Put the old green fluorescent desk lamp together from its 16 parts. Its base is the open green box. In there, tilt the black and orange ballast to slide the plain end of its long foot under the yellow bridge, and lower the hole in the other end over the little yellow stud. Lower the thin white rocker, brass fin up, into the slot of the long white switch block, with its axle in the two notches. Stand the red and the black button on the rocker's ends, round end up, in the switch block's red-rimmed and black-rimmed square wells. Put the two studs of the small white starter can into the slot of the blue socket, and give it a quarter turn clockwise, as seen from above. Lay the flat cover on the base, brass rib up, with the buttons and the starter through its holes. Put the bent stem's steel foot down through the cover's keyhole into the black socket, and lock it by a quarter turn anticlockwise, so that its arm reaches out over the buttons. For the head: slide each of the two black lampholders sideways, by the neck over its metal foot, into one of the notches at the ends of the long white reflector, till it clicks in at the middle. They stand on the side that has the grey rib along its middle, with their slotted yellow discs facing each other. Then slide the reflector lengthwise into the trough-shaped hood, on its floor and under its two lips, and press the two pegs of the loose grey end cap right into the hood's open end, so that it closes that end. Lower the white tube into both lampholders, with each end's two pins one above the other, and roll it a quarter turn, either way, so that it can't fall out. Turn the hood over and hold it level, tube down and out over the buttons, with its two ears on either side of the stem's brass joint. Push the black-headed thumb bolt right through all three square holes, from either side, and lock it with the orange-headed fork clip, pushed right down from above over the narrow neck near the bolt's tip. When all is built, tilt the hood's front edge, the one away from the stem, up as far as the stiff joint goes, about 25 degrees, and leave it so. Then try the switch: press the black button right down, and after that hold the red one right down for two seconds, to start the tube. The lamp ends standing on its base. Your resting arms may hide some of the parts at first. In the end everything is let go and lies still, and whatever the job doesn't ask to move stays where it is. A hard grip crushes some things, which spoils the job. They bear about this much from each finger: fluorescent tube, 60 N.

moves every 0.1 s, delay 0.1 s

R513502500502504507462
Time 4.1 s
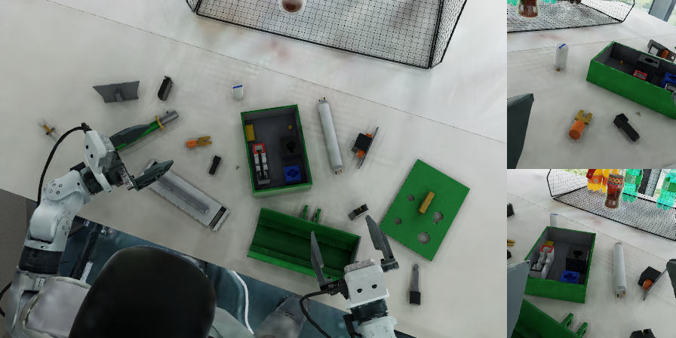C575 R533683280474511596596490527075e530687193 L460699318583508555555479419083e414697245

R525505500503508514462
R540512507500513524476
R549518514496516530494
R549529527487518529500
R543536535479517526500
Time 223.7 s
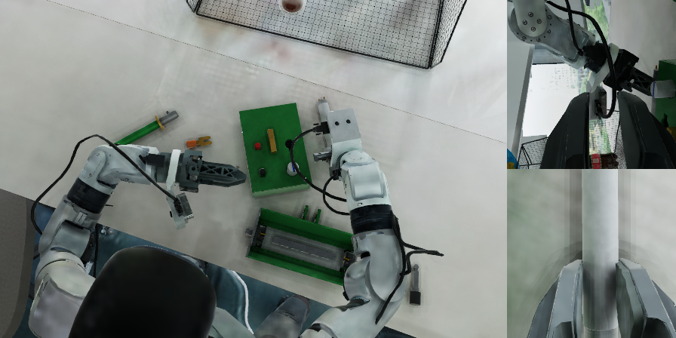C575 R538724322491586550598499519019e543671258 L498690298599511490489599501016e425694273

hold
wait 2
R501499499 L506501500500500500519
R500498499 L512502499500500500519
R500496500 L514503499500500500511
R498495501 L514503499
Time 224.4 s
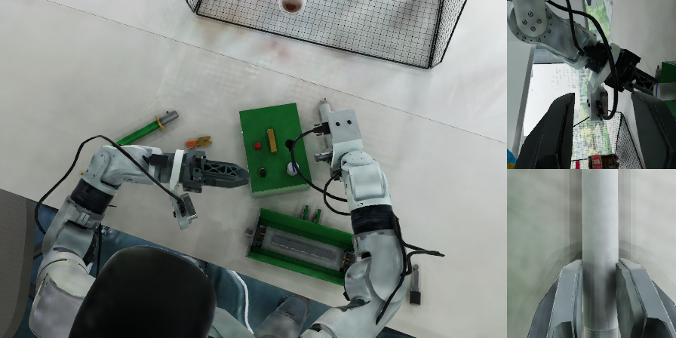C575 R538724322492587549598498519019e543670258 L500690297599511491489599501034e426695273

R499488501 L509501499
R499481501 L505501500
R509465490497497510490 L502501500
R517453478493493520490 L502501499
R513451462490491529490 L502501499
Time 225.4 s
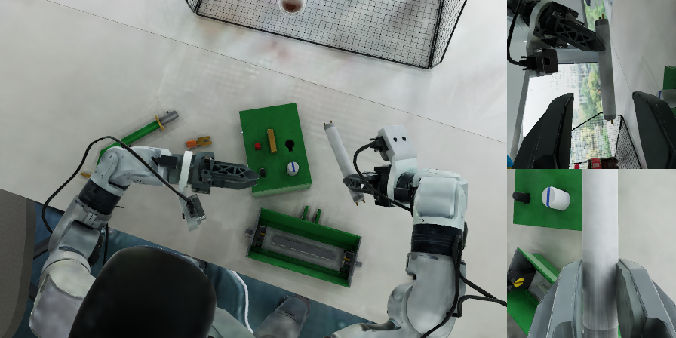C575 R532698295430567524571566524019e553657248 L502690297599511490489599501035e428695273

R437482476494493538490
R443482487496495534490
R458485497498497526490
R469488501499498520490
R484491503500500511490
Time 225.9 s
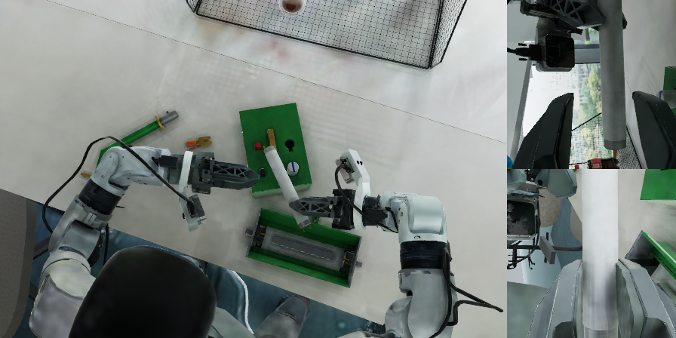C575 R513694289408536514538590521019e554663245 L503690297599511490489599501035e428695273

R493494502500501506490
R499495502501501503490
R499496501
R499496501
R499497501
R499497501
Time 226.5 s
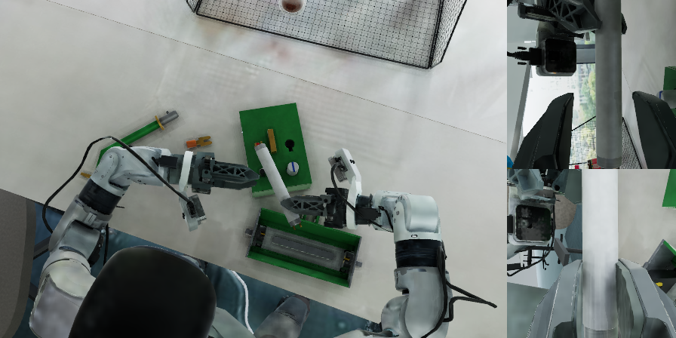C575 R512694290407533515536591522019e553664245 L503690297599511490489599501035e428695273

R500498501
hold
hold
hold
hold
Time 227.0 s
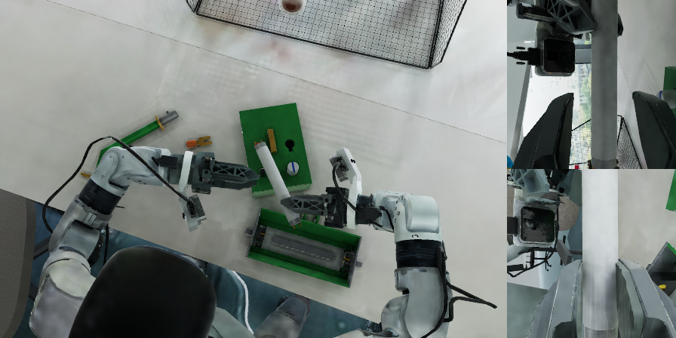C575 R512693290407532515535591522019e553664245 L503690297599511490489599501035e429696273

L508502500500499500505
L514503499500499500505
L516504499
L511504500
L509503500
L508503500
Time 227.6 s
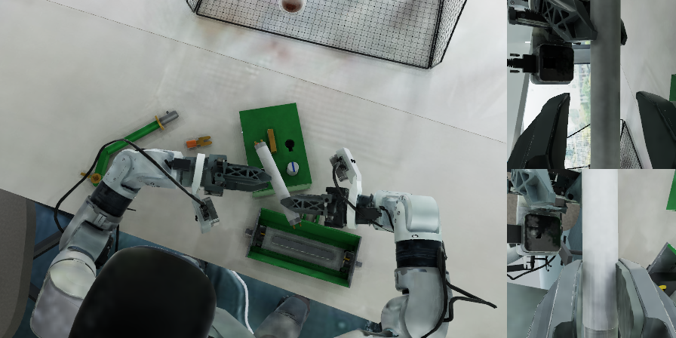C575 R512693290407532515535591522019e553664245 L508691296599511491489599502039e432697273

L508503500
L508503500
L508502500
L508502500
L505502501
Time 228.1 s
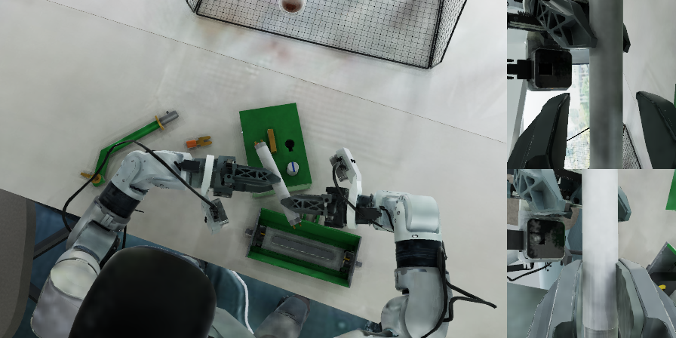C575 R512693290407532515535591522019e553664245 L512692296599511491489599502039e434697274

L502502501
hold
hold
hold
L501501500499499500469
L500501500500499500469
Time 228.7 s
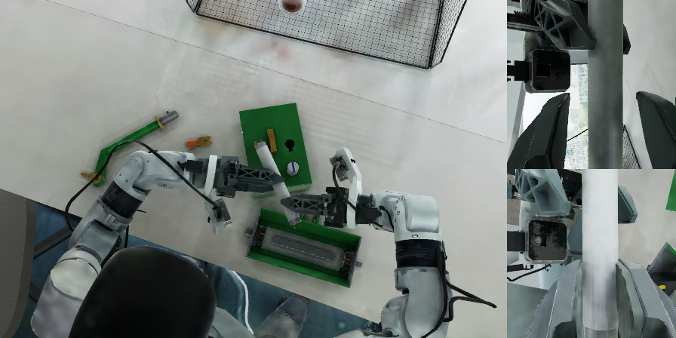C575 R512693290407532515535591522019e553664245 L512692296599511491489599501027e435697274

L500501500500499500482
L500500500500500500490
L500500500500500500490
L500500499500500500490
hold
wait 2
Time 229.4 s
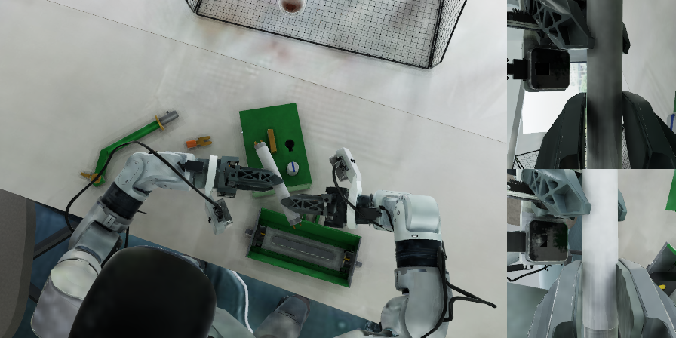C575 R512693290407532515535591522019e553664245 L512692296599511492489599501020e435698273

hold
R500500500500500500514
R499500500500500500508
hold
hold
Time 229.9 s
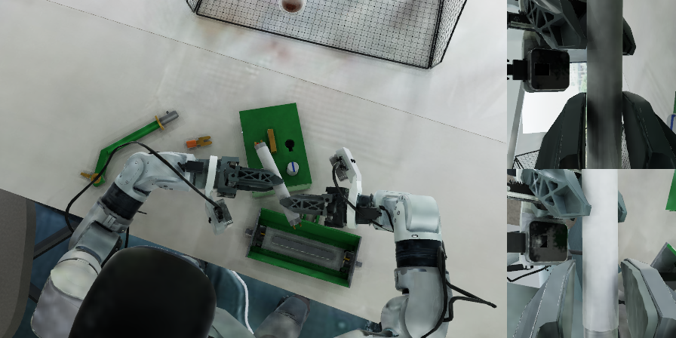C575 R512693290407532516535591522027e553664245 L512692296599511492489599501020e435698273

hold
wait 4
R504499499
R507498498
R512497498
R517498498
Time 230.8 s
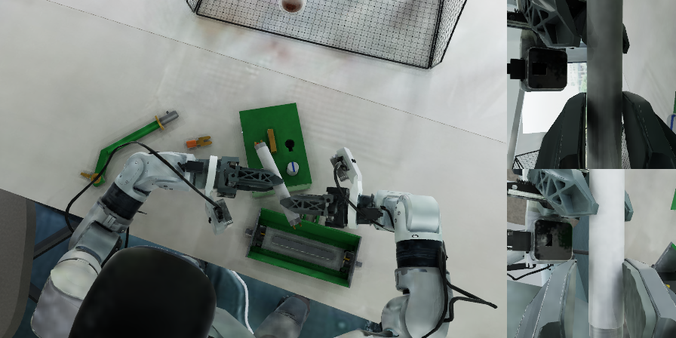C575 R513692290406531515534591522027e553663245 L512692296599511492489599501020e435698273

R518497498
R518498497
R520497486513496500500
R522496475526492502500
R517497466536498503500
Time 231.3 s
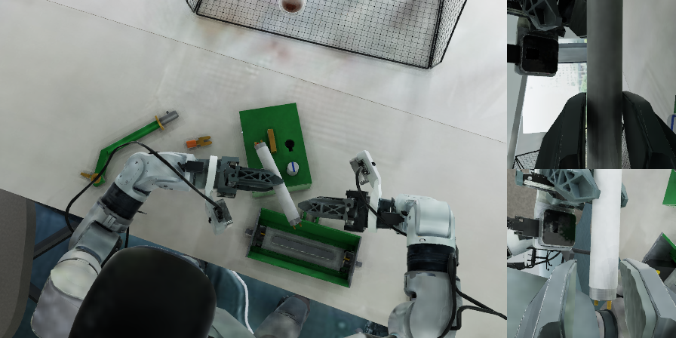C575 R522691283405526517531587538027e555660235 L512692296599511492489599501020e435698273

R510496464540506504500
R505494468540517503500
R502492475540523500500
R502494480537529495500
R503497482534532490500
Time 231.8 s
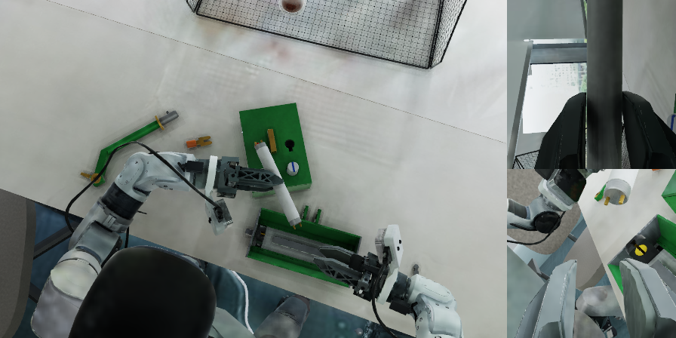C575 R525695266417510555548562561027e555659211 L512692296599511492489599501020e435698273

R505503484528534485500
R505508483524534481500
R502516481517531476500
R500522479511530474500
R497525481505524474500
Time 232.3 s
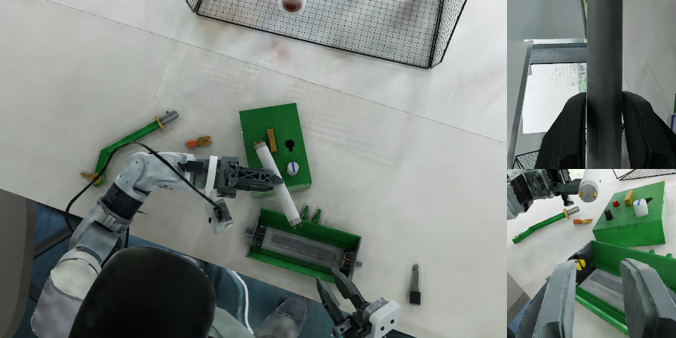C575 R529700261457507590588526540027e548661197 L512692296599511492489599501020e435698273

R495527483501519475500
R493523487499512480500
R494518489498507485500
R493513490496502492500
R493509491496500497500
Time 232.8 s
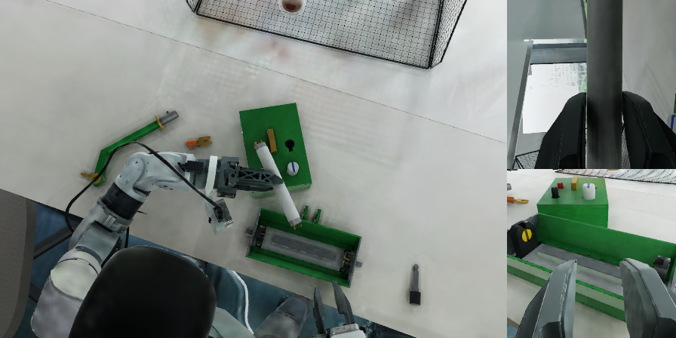C575 R530707259481512598598499519027e540668189 L512692296599511492489599501020e435698273

R493506492496499500500
R493506492497499501500
R493506492496498502500
R492505492497498502500
R493504494497499502500
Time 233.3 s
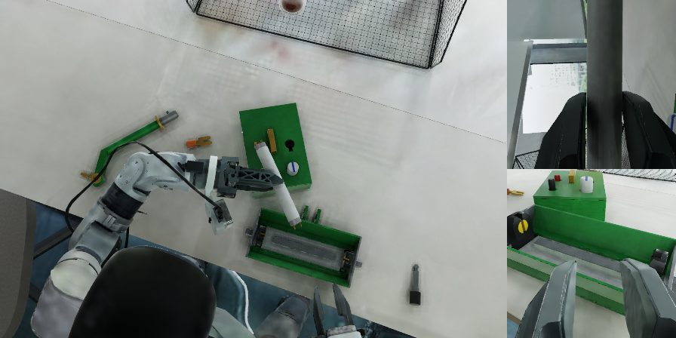C575 R529708257481514597598499519027e539668188 L512692296599511492489599501020e435698273

R495502497
R497501498
hold
hold
hold
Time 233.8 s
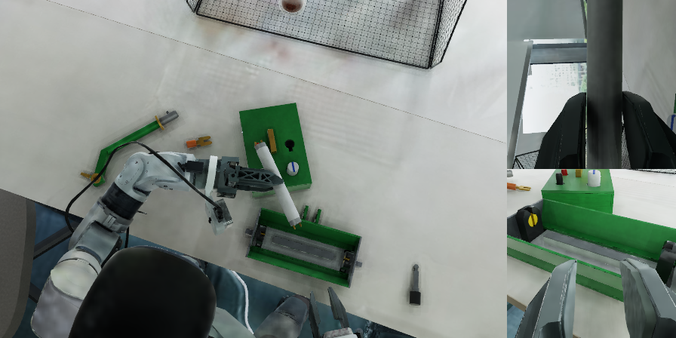C575 R528708256480515597598500520027e539667188 L512692296599511492489599501020e435698274

L500498501e500499501
L502493501498500497490e501499502
L505484501496500494490e502498503
L508474502494500490490e504497505
L510466503492499486490e506497506
L511459503490499483490e507496507
L512454504487500481490e508495508
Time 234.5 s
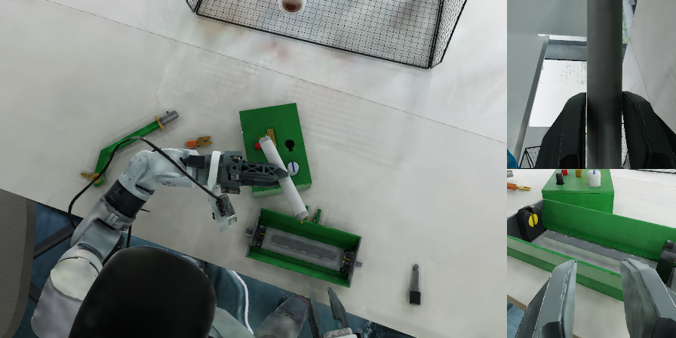C575 R528708256480515597598500520027e539667188 L516680298600494493506599490020e437696276

L511450505484500480490e509494509
L511449507481500479490e510494510
L510449510478500479490e511493510
L510451511476501480490e512492511
L510456513474501482490e513491511
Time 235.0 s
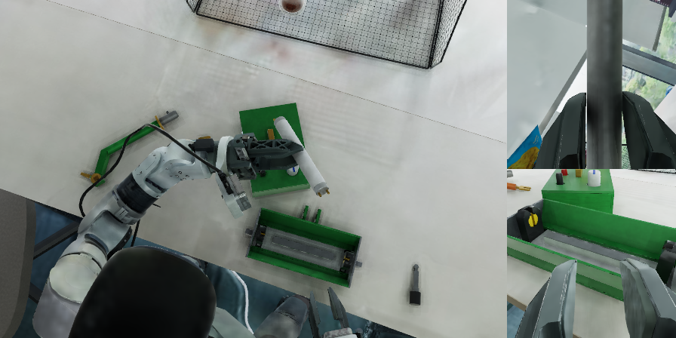C575 R528708256480515597598500520027e539667188 L520661302594466500532588465020e441694279

L512463514472502485490e513490511
L516471514470502489490e514489511
L520479513468502493490e514488511
L524489511468503497490e514487510
L527500507468503501490e514486510
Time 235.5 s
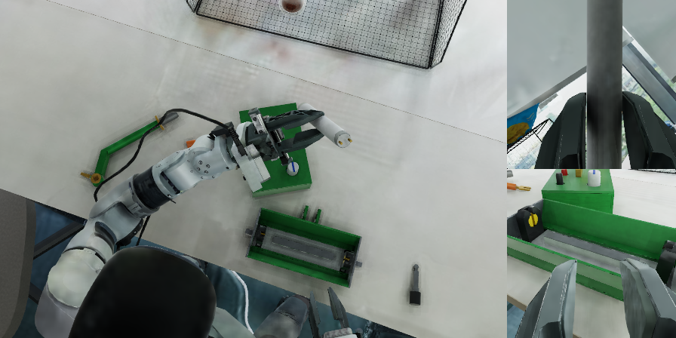C575 R528708256480515597598500520027e539667188 L528649309588456518542554428020e447688284

L531511503469503506490e514486509
L533521496471504512490e514485509
L533529488473504517490e514484508
L530537482476504521490e514484507
L526544475480505524490e514484506
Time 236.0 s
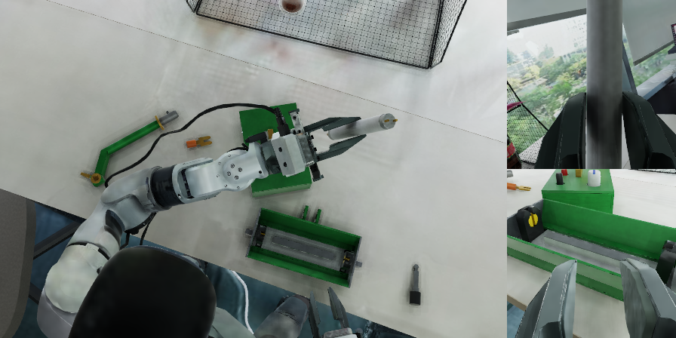C575 R528708256480515597598500520027e539667188 L542661305595486526529527408020e453682288

L520548470484505527490e513484506
L513551467488505529490e513483505
L505552465491506531490e513483504
L496553465495506532490e512484503
L488551467498506531490e511484503
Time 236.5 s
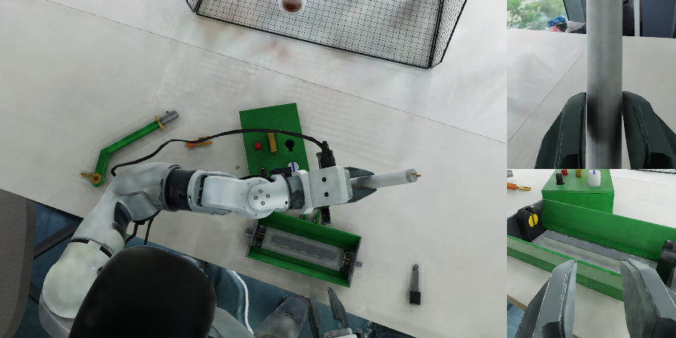C575 R528708256480515597598500520027e539667188 L546682292594530517512519403020e458676290

L482547470501506530490e510485502
L477542474503507529490e510485502
L473537479505507527490e509486501
L471531483506507525490e508487501
L472525487507507522490e507489500
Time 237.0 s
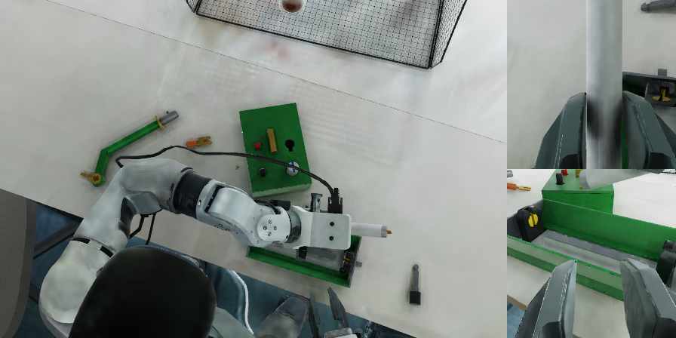C575 R528708256480515597598500520027e539667188 L535704278571570508489523403020e462669291

L474520491507506519490e507490500
L477515495506505516490e505491500
L481510497505504512490e504493500
L487505500505503509490e503494500
L493501502504502505490e502496500
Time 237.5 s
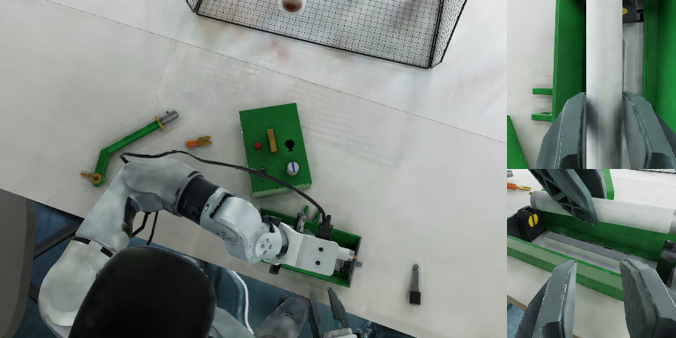C575 R528708256480515597598500520027e539667188 L525711274555583508475525406020e464667291

L499498504503500501490e501497500
L502497504
L503496504
L504495504
L504495505
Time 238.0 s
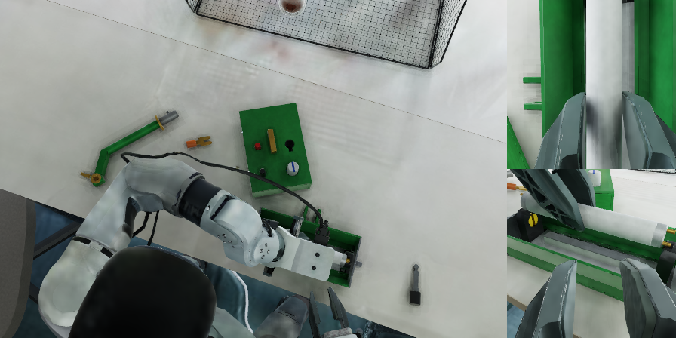C575 R528708256480515597598500520027e539667188 L524711274553584508473526407020e464666291

L504495505
L504495505
L503496503
L503497503
L501499502
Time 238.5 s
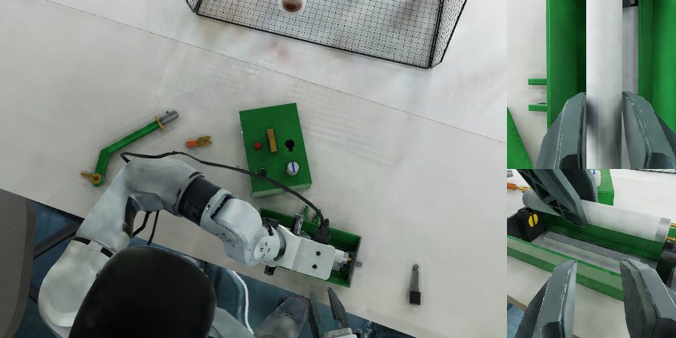C575 R528708256480515597598500520027e539667188 L525711274554584509474527407020e464666291

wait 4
L499502499500500501490
L498504499
L498504499
L498503499
L498503500
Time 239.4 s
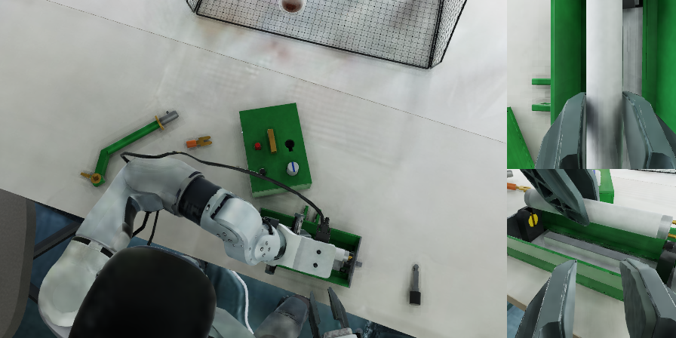C575 R528708256480515597598500520027e539667188 L525711275554583510475527407020e464666291

L498503499
L498503499
L498503499
L498503499
L499503499
L499503500
L500502500
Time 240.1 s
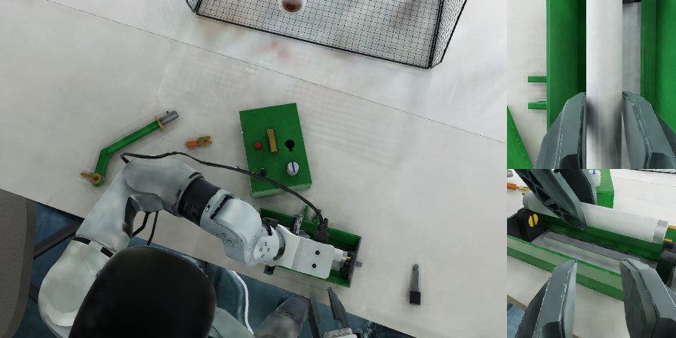C575 R528708256480515597598500520027e539667188 L524712275554584510475527407020e464667291

L499502499
L498503499
L498503499
L498502500
L498501501
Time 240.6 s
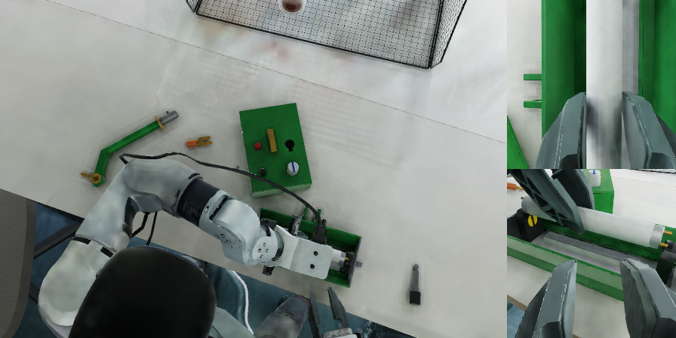C575 R528708256480515597598500520027e539667188 L524713274554584510475527407020e463667291

hold
L500501502
L501501501
L502501500
L502501500
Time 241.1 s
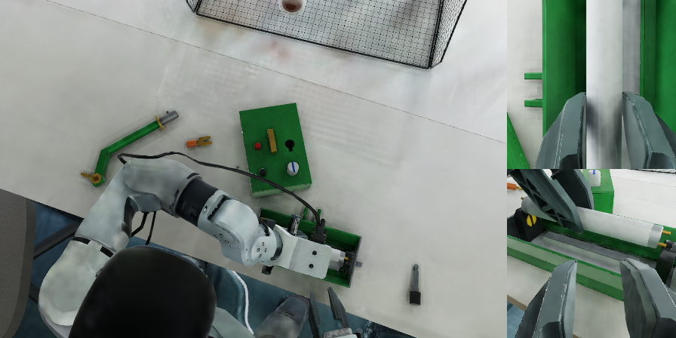C575 R528708256480515597598500520027e539667188 L524713275554584510475527407020e463668291

L501501499
L500501497
L499500498
L497501497
L497501498
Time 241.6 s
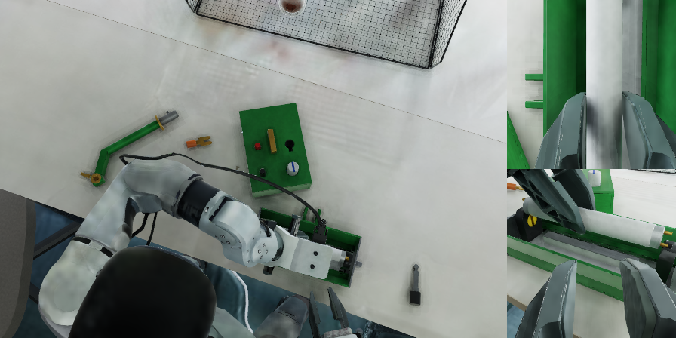C575 R528708256480515597598500520027e539667188 L524713274554584510475528407020e463668291

L497501500
L498503500
L499505499
L499507499
L500507499
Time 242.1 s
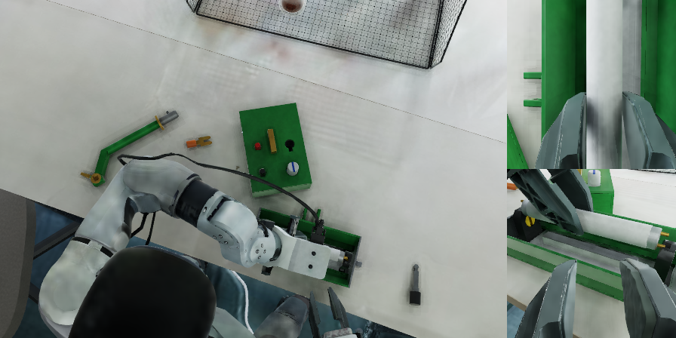C575 R528708256480515597598500520027e539667188 L523714275554584510475527407020e462669291

L501507499
L501507500
L501507501
L501507500
L501507500
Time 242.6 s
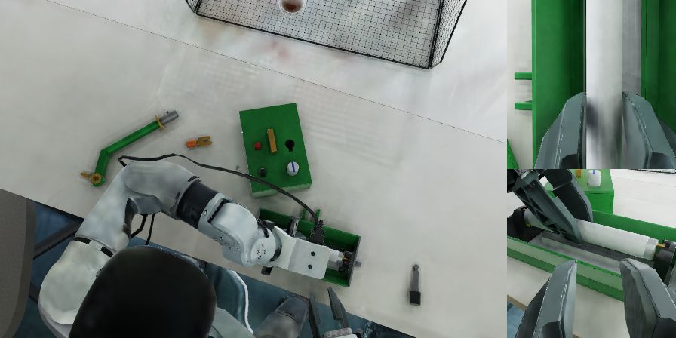C575 R528708256480515597598500520027e539667188 L523717275554584510475527407020e462670291

L501507501
L501504501
L501502500
L500502500
L500502500
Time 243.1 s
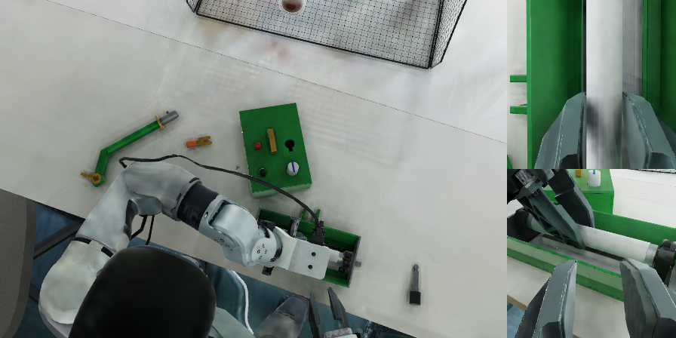C575 R528708256480515597598500520027e539667188 L524718275555583510475528407020e463671290

L499502500
L499502500
L499502500
L499502500
hold
L499502500
L499502500
hold
L499502500
L499503500499500499490
L498504499500499497490
L498503498501500502490
L496504499502500508490
L495504500497500509490
L495503500490500506490
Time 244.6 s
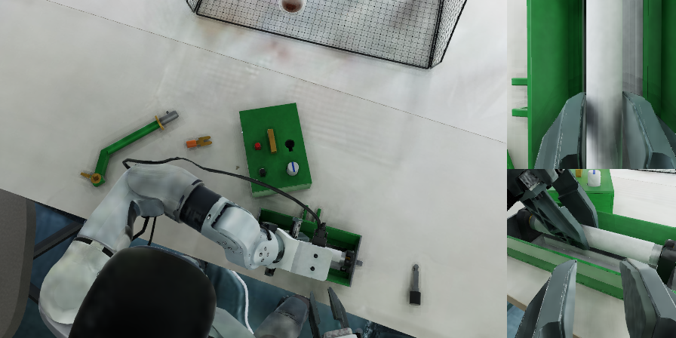C575 R528708256480515597598500520027e539667188 L525718275553584510475527407020e463670290

L496503498486500505490
L496503498486500504490
L496503498486500504490
L496502497486501504490
L496502498483501505490
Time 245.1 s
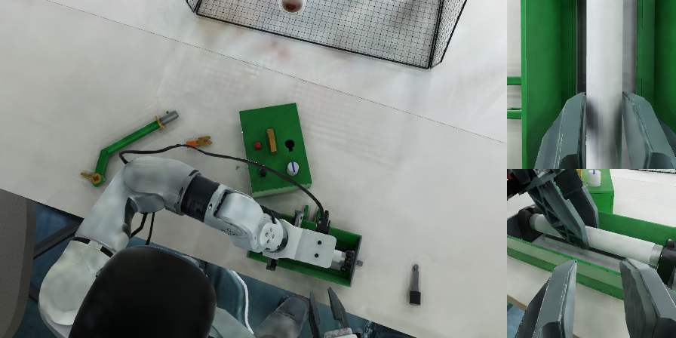C575 R528708256480515597598500520027e539667188 L525718275550586495475509404020e462668291

L496502497480500506490
L496502498479500507490
L496502499479500508490
L496501498479500508490
L497501499480500508490
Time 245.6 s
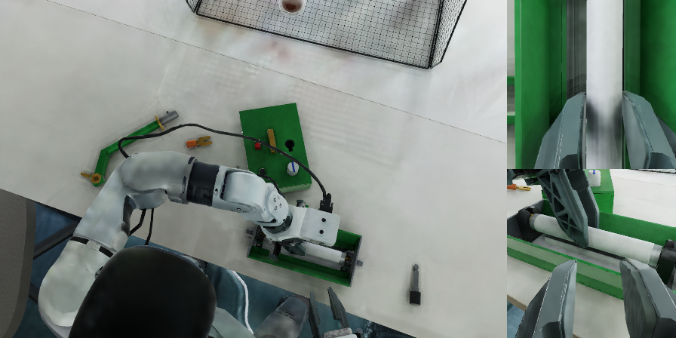C575 R528708256480515597598500520027e539667188 L524718274543584465475474407020e464666291

L497501499480500507490
L497501501480500507490
L497500501480500507490
L497500502480500507490
L497501502488499505490
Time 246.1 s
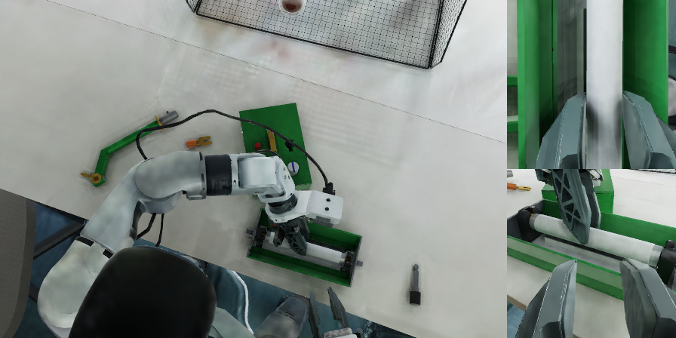C575 R528708256480515597598500520027e539667188 L524717273536573442478446419020e468665289

L497501502495499503490
L497502501
L497502501
L497502501
L497502501
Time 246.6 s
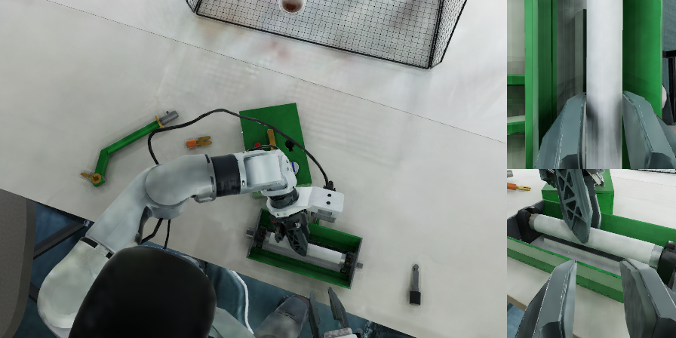C575 R528708256480515597598500520027e539667188 L524717273535571439478443421020e470666287

L498501501
L498501501
L499501501
hold
L499501501
hold
L500500500500500500514
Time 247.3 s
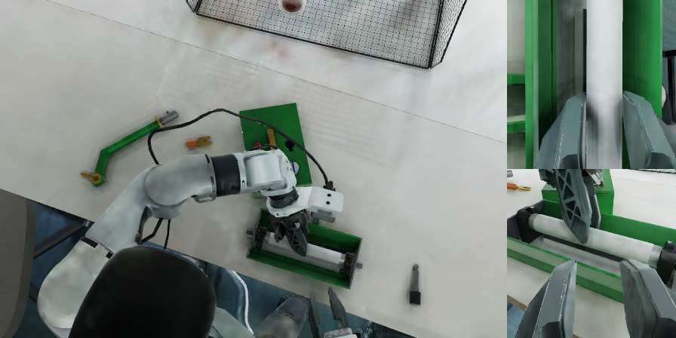C575 R528708256480515597598500520027e539667188 L524717273535571438478442421021e470666287

L501500501501500499508
hold
L504498500
L504498500507500495500
L504498500515500493500
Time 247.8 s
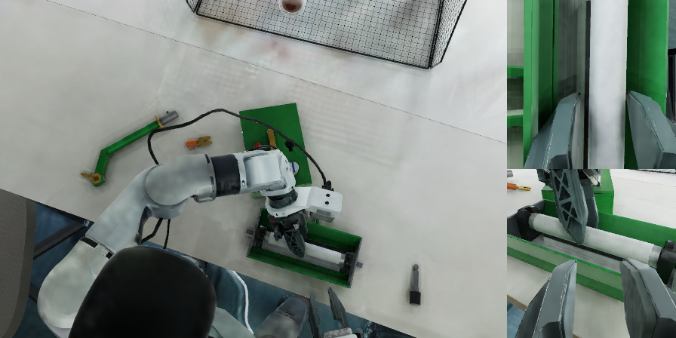C575 R528708256480515597598500520027e539667188 L523719274534574442480445419026e469666288

L504496498519501492500
L507493495519502491500
L508492494519502490500
L508491495519502489500
L508490495519502489500
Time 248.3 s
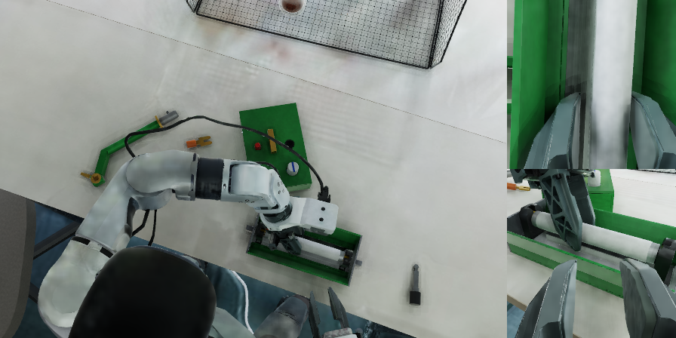C575 R528708256480515597598500520027e539667188 L522721275540587471476479405026e463666291

L509489495519502489500
L509490495519502489500
L508490496519501489500
L508490497519501489500
L508489496519501490500
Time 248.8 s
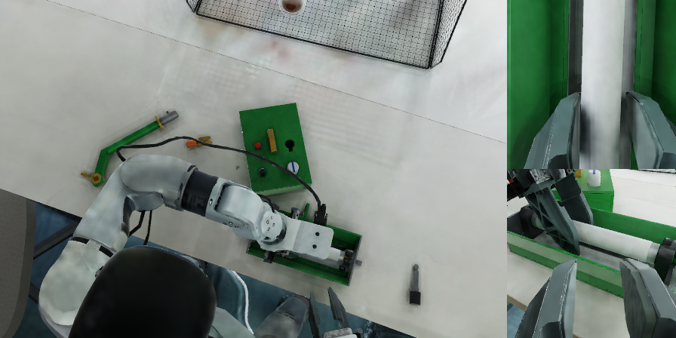C575 R528708256480515597598500520027e539667188 L522721276547588497474510404026e462669291

L509490495512501492500
L507491495504501494500
L507492496499500496500
L506493495498500496500
L506493495497500496500
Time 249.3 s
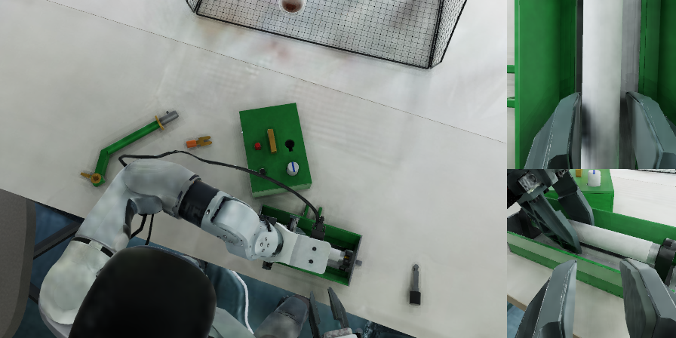C575 R528708256480515597598500520027e539667188 L523720276550586507474523406026e462670291

L507493495497501496500
L507493495498501496500
L504495497
L503496499
L502498499
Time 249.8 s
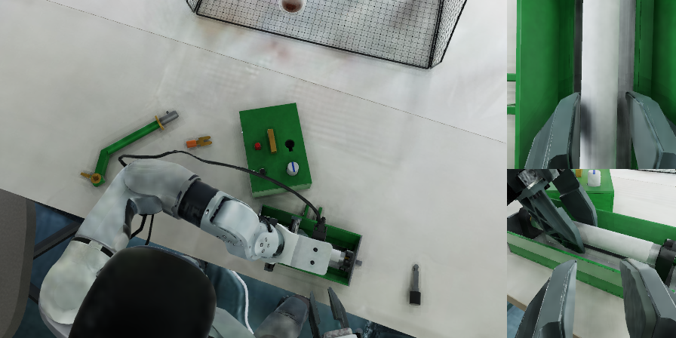C575 R528708256480515597598500520027e539667188 L524718275553584505474522406026e462670291

hold
hold
hold
L500500501500500500481
L500500501500500500481
L499501499499500501489
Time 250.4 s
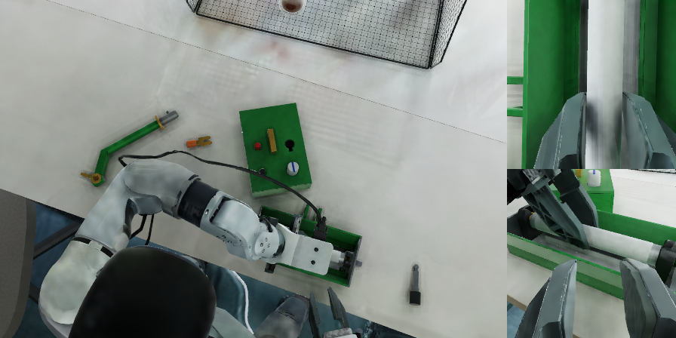C575 R528708256480515597598500520027e539667188 L525718275554584505475522406020e462670291

L499501500500500501489
L499501500500500501489
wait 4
L499501500494500502490
L499501500487500504490
L500501498482500505490
L500501498481499506490
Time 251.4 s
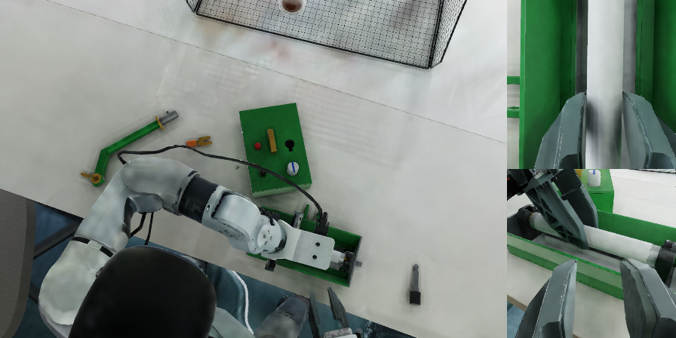C575 R528708256480515597598500520027e539667188 L525718274551586495474509404020e462668291

L499501498482499506490
L499502499482499506490
L499502499482500505490
L499502500482500505490
L499502500482500506490
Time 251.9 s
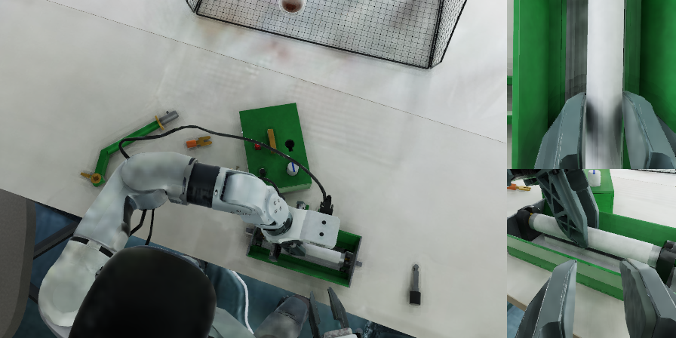C575 R528708256480515597598500520027e539667188 L524718274544585470475480405020e463666291

L499502501483499506490
L499502502483499506490
L499502501483499506490
L498502502483499506490
L498502503483499506490
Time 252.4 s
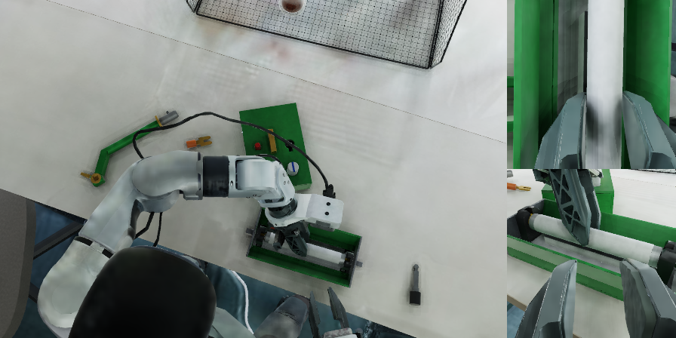C575 R528708256480515597598500520027e539667188 L525718273537575445479450416020e468665289

L498503504490499504490
L498503505496499503490
L497503502
L497504502
L497504502
